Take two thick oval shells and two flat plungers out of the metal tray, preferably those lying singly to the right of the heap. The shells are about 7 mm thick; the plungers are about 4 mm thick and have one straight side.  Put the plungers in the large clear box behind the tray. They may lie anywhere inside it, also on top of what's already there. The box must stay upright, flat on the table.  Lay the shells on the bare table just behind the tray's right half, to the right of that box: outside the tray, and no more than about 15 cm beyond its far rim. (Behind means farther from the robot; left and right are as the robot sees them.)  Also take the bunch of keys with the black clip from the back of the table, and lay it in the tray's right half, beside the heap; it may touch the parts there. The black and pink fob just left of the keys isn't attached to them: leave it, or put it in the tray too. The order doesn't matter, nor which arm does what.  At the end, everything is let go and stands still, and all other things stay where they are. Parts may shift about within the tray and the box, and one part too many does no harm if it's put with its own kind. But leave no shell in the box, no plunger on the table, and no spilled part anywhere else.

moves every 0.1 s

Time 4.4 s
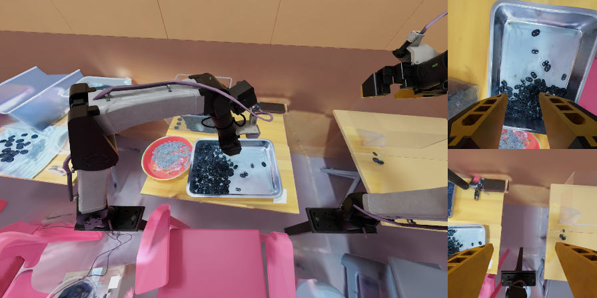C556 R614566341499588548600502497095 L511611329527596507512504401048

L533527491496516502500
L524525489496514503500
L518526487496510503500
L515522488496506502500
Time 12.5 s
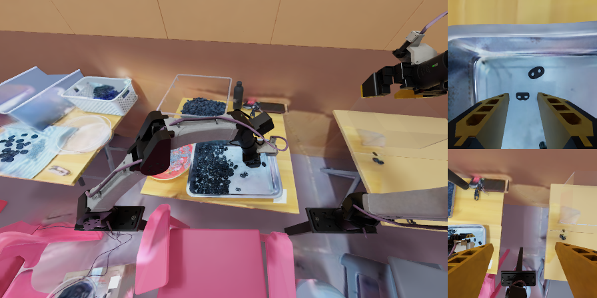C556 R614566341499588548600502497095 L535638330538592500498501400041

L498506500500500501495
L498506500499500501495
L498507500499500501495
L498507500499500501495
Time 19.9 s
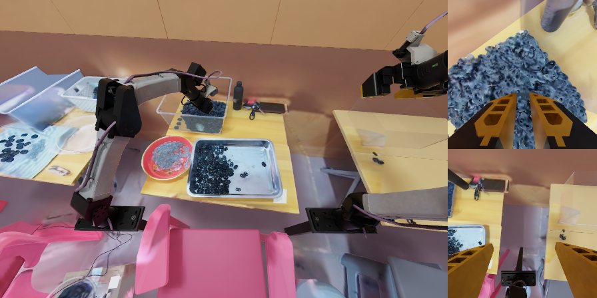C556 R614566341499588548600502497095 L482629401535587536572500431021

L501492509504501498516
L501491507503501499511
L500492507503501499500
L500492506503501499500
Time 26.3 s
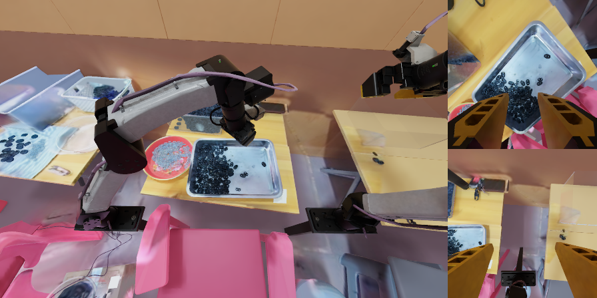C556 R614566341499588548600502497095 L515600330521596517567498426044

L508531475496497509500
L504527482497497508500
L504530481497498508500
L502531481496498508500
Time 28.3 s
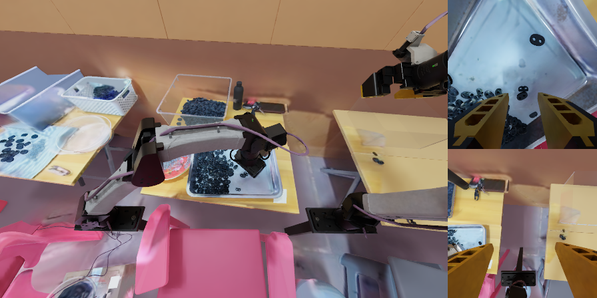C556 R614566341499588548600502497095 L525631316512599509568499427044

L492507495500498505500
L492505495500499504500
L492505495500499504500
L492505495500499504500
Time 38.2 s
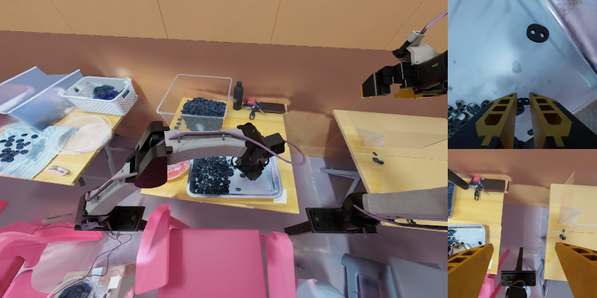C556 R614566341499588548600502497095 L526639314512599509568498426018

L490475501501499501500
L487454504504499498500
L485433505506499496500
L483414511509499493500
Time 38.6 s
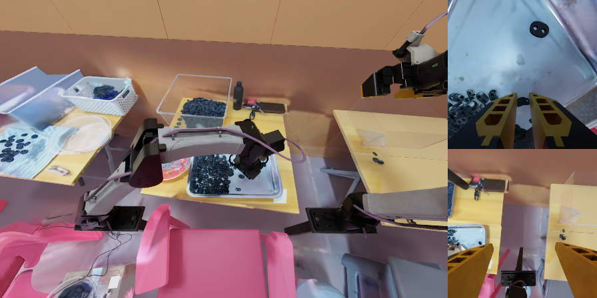C556 R614566341499588548600502497095 L524632314512599510568499427018

L488427511508499493500
L484429515508499494500
L478434523508499494500
L471430530509498494500
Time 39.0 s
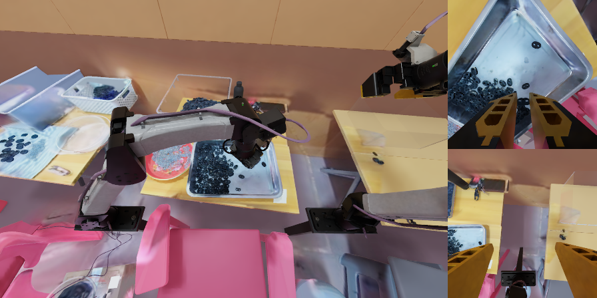C556 R614566341499588548600502497095 L521615318518597515568499427018

L465426540511498493500
L473441531510499494500
L472446532510500494500
L473458531509501495500
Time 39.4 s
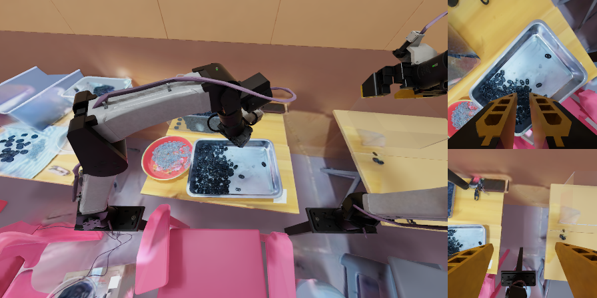C556 R614566341499588548600502497095 L513600329523595522570500429018

L471462534508501495500
L469463538508500494500
L479469528507500494500
L481473526507501493500
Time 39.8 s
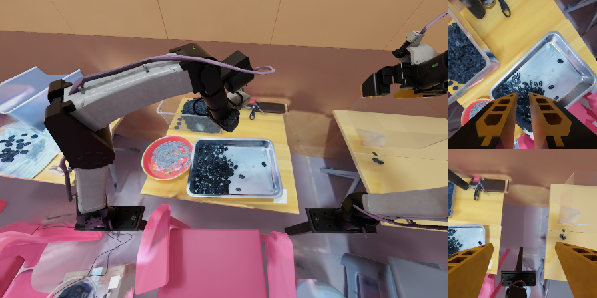C556 R614566341499588548600502497095 L504594340524593527572501430018

L482475527508502493500
L478475532508502492500
L483473528508501492500
L483473531508501491500
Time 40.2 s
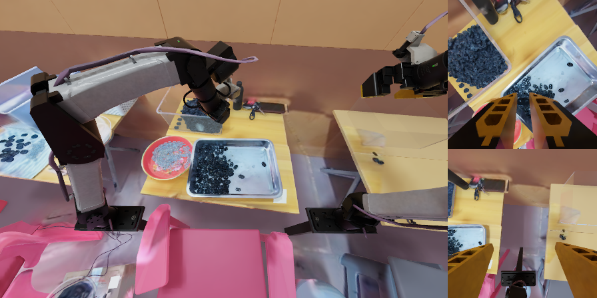C556 R614566341499588548600502497095 L498593349526592530572502431018

L484475531509502491500
L480477534509502491500
L485477527508502492500
L486478530508502493500
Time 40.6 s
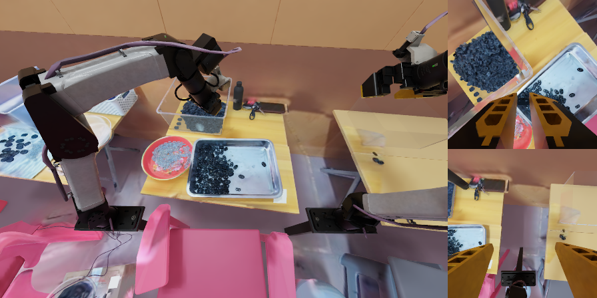C556 R614566341499588548600502497095 L491592359529590533573502432018

L487481531508503493500
L484485535507503493500
L487486529506502494500
L488495530505502495500
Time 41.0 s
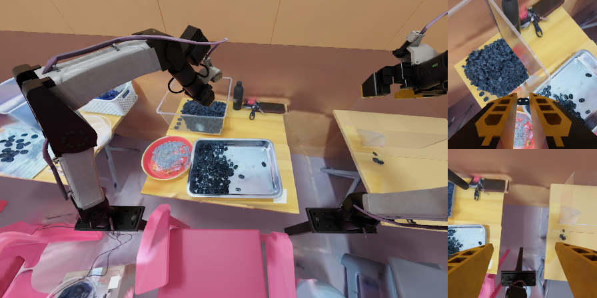C556 R614566341499588548600502497095 L485591369532587537573501432018

L492503530504503496500
L492511535503503497500
L495512528502503498500
L496515529503502498505
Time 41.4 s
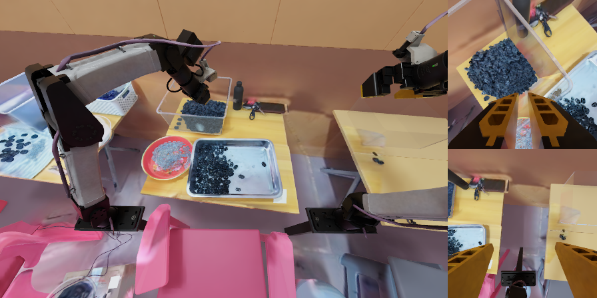C556 R614566341499588548600502497095 L481597377532588536573501431012

L499514529504503497500
L500500500500500500505
L500500500500500500505
L500495497
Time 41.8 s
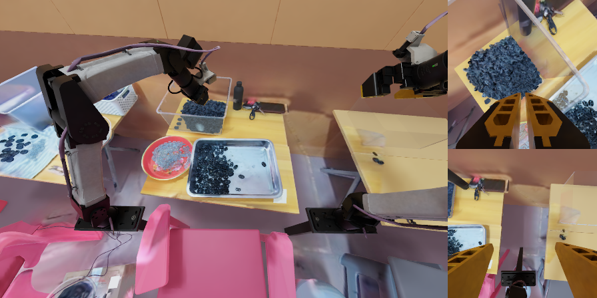C556 R614566341499588548600502497095 L480600380532588535572501431006

L501493500502500499505
L501493500
L501493500502500499505
L500493500502500499505
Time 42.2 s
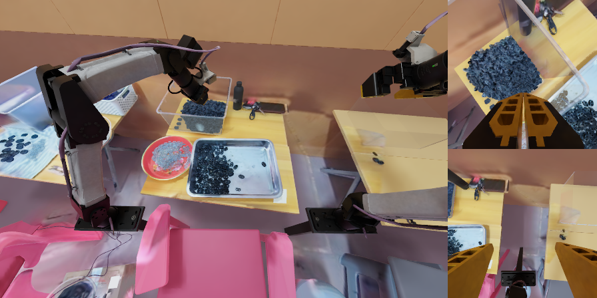C556 R614566341499588548600502497095 L480600380532588535572501431000

L501493500
L501493500
L500493500
R488505496498496499500 L494483498502500499514
R476510492497491498500 L487472495502500499508
R465516488495487496500 L478463492502500499511
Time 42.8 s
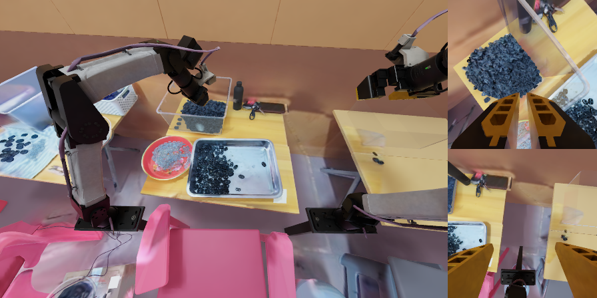C556 R609568340497589545600501504095 L479600379531589533572501431010

R461517485495486496500 L472453489503500498505
R465514485496488495500 L468446490504500497505
R467514485496489495487 L465447489505497496511
R467515486496489495487 L463454486505494496511
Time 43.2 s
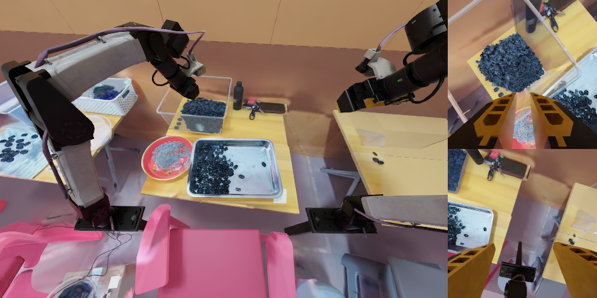C556 R595573336493592539598498522086 L470590377531588535574501433022

R467516486496489495493 L462463484505492496506
R467517486496489495491 L459470483504489497510
R467517486496489495491 L458474485505487497510
R467516487496489495495 L458475488505485496506
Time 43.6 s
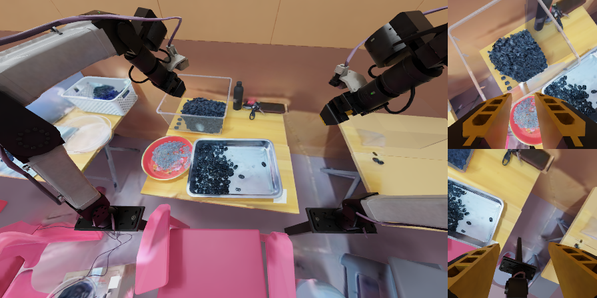C556 R582579331491594532592496538074 L457583371528587539580501440034

R467516488496489495491 L457477489506484496500
R467519489495489495491 L456476491508483496500
R467522490495489494495 L457478491508484496500
R466524490495489494491 L460479492508485496500
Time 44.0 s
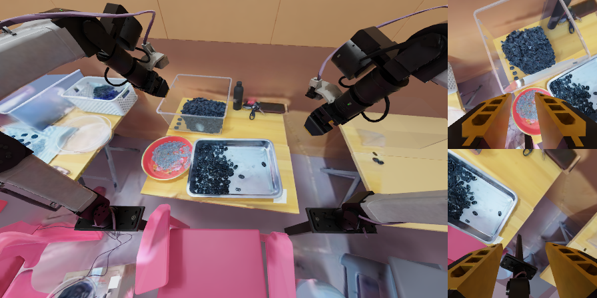C556 R570584327490596526585495553063 L444580367524586545588500453035

R466523490495488494491 L463481494508486496500
R467523490495489495495 L465483494507486497500
R467524490495488495491 L471485495507488497500
R467526489495488495491 L475485496507490498500
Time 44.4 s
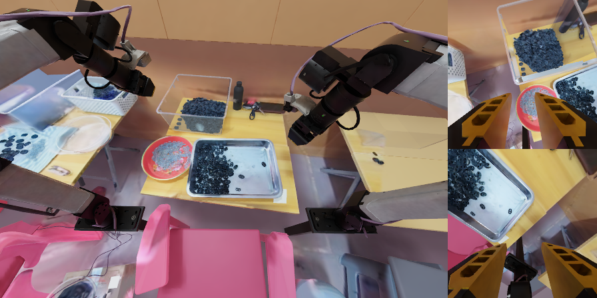C556 R558591323491598519575494566051 L434578364520584550593500464035

R467526489495487495495 L479486497506492498500
R467528489495487495491 L485487499506494498500
R467529489495487495491 L491489500505496498500
R468529488494486495495 L495490500505497499500
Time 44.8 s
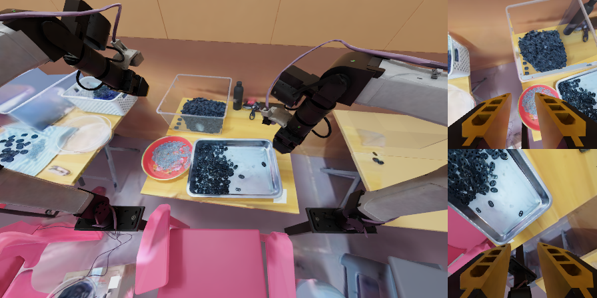C556 R547599320493599513565494576040 L430577364518583552595500468035

R469531488494485495500 L497490501505498499500
R469532488494484495500 L497490501505498499500
R468531488494484495500 L497489501505498499500
R469531488494483496500 L497489501505498499500
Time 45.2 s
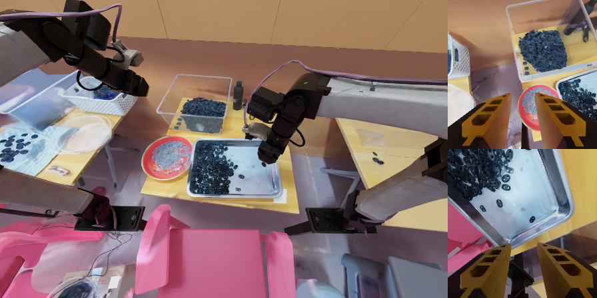C556 R538609317498600506552496585040 L430577364518583552595500468035

R468531489494483497500 L497489501505498499500
R469529490495483498500 L497489501505498499500
R471527491496487499500 L497489501505498499500
R476525491497491499500 L497489501505498499500
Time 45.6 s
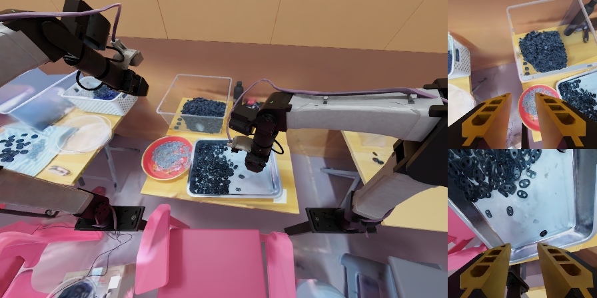C556 R529620314500600501540499592040 L430576364518583553595500468035

R480521493498494500500 L497490500504498499500
R483517494498495500500 L498493500503499499500
R487513495498496500500 L498498501
R490511495499497500500
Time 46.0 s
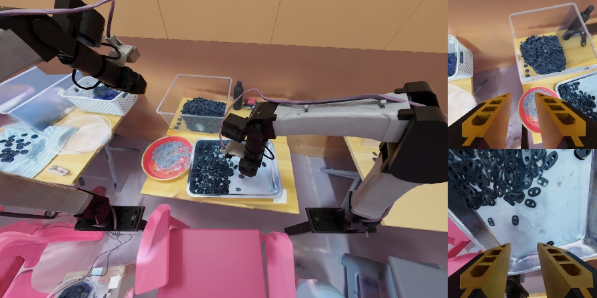C556 R524625313500600500537500593040 L430574364518581556595500469035

R491510495
R492510495
R494512495
R496512495498499498500
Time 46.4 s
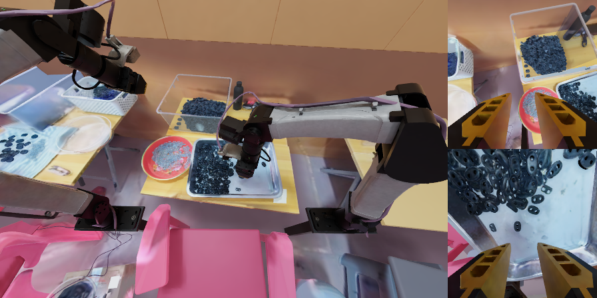C556 R522627313499600501535499594040 L429574364518581556595500470035

R497512494498499498500
R498510494498499498500
R499508494498500497500
R501507494498500497500
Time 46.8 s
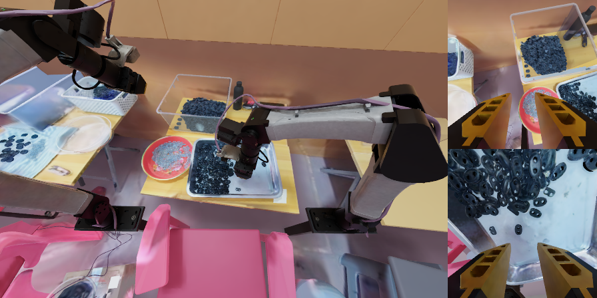C556 R520629313499600501535499594040 L429574364518581556595500470035

R502506494498500497500
R502504495498500498500
R502504495498500498500
R502504495498500497500
R502504495498500497500
R502504495498500497500
R502504495498500498500
R502504495498500498500
R502503495
R502503496
R502503496
R502503496
R502503496
R502502497
R502502497
R502502497
R502502497
R502502497
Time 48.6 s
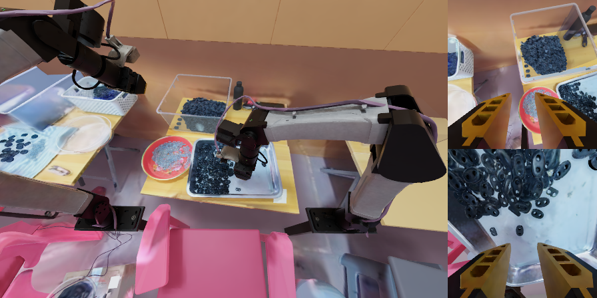C556 R520629312499600500535500594040 L429574364518581556595500470035

R502502497
R502501498
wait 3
R500503499
R499505499
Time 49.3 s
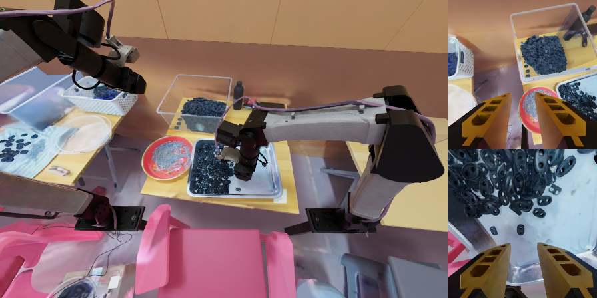C556 R521630311500600499535500594040 L429574364518581556595500470035

R499506499
R499508499
R498509499
R498509499
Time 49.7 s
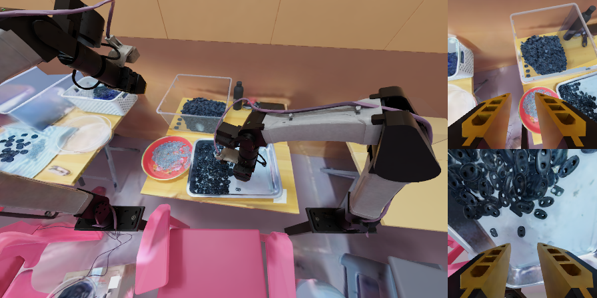C556 R520631311500600499535500594040 L429574364518581556595500470035

R499511498
R500512498
R500511498
R500512499
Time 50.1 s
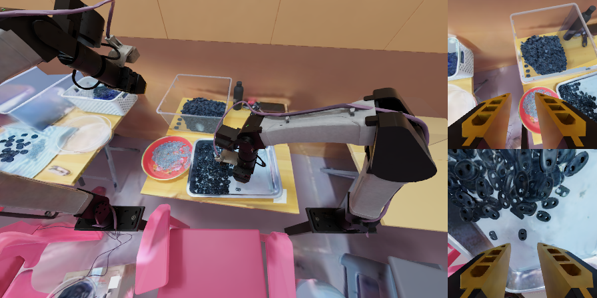C556 R520633311501600499535501594040 L429574364518581556595500470035

R499512499
R500511499
R500511498
R500512498
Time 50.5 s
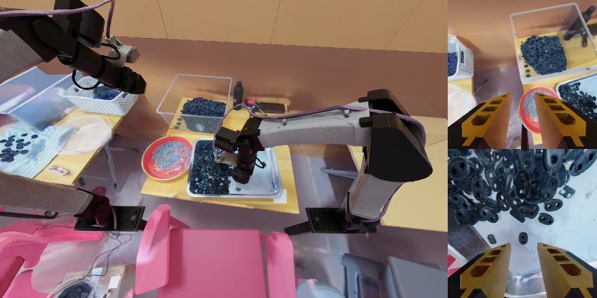C556 R519636311501600499535501594040 L429574364518581556595500470035

R500511499
R500512499
R500512500
R501510499
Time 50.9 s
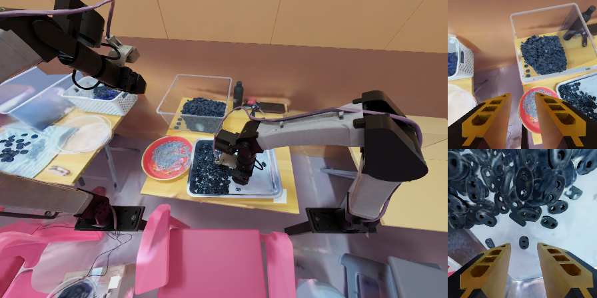C556 R519638311501600499535501594040 L429574364518581556595500470035

R501510499
R501510499
R501511500
R501512499
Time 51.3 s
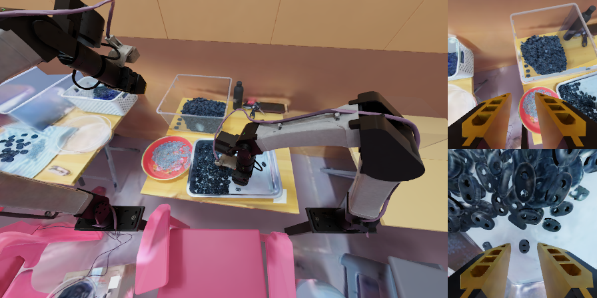C556 R519640310500600499535501594040 L429574364518581556595500470035

R501512499
R500500500
R500500500
R500499500
hold
R499501501500500501495
R498502501500500501495
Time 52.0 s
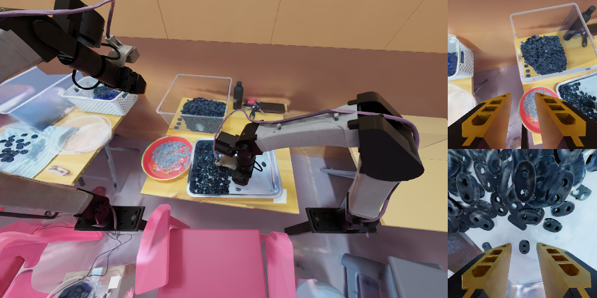C556 R519640310501600499535501594037 L429574364518581556595500470035

R498502501500500501495
R499502501500500501495
R499502501500500501495
R498502501501500501495
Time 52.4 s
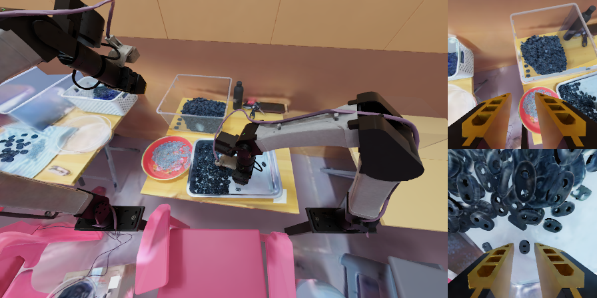C556 R519640310500600499535501594030 L429574364518581556595500470035

R499502501501500501495
R499502501501500501495
R499502501500500500495
R500502501500500500495
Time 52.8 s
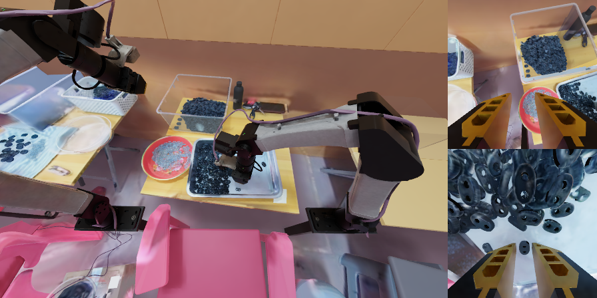C556 R519640311500600499535501594023 L429574364518581556595500470035

R500502500500500500495
R500502500500500500495
R500502500500500500495
R500502500500500500495
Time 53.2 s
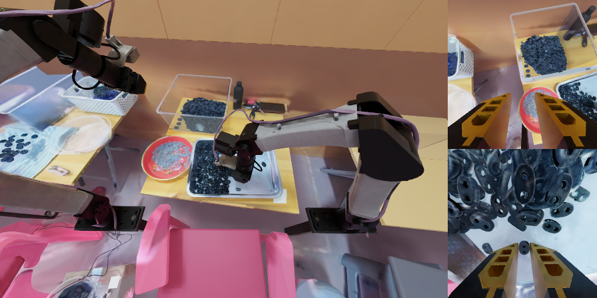C556 R519640311500600499535500594016 L429574364518581556595500470035

R500502500500500500495
R500502500500500500495
R500502500500500500495
R500502500500500500495
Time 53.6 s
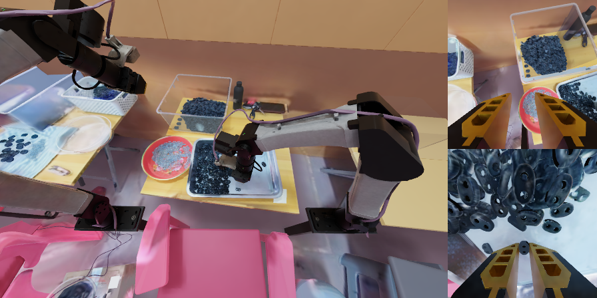C556 R519640311500600499535500594014 L429574364518581556595500470035

R501489503500500500505
R502476505
R506457513500497500500
R509443521501495501500
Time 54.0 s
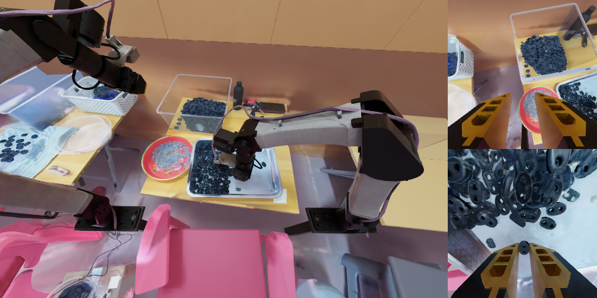C556 R519636312501600499534501594014 L429574364518581556595500470035

R516445531501493501500
R523451536501492501500
R526461536500490500500
R527472536500489500500
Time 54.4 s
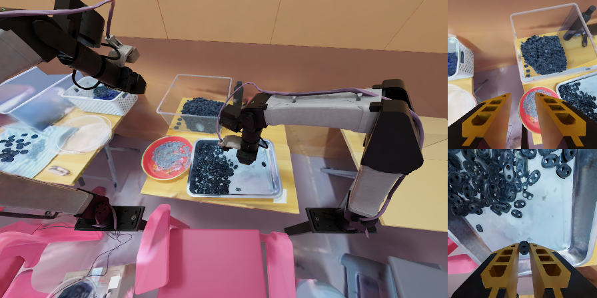C556 R523625324501600499530501595014 L429574364518581556595500470035

R525479537501488500500
R524484539501488501500
R523488540501488500500
R523492541500488500500
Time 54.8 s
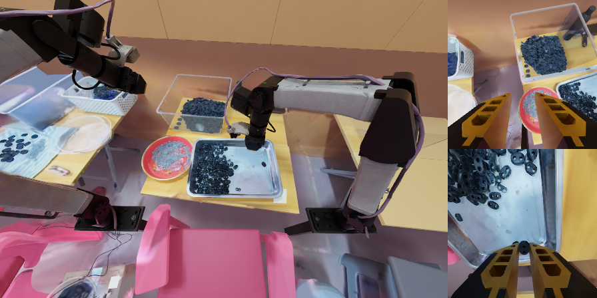C556 R530621336499600500523500597014 L429574364518581556595500470035

R523496541499488499500
R523497540499488499500
R523496540500488499500
R523496539500488500500
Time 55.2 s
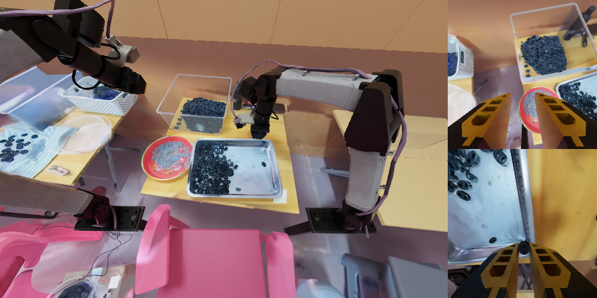C556 R537622350500600499516501599014 L429574364518581556595500470035

R523503537500488499500
R522511535499488499500
R521517532499488499500
R516521524499490499500
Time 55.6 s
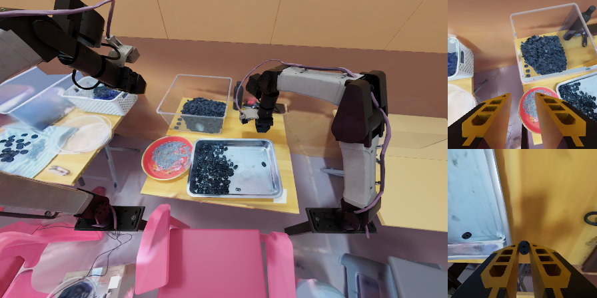C556 R543627361501600498508502600014 L429574364518581556595500470035

R511521518501492500500
R506518514502494501500
R505516511502496501500
R506515509
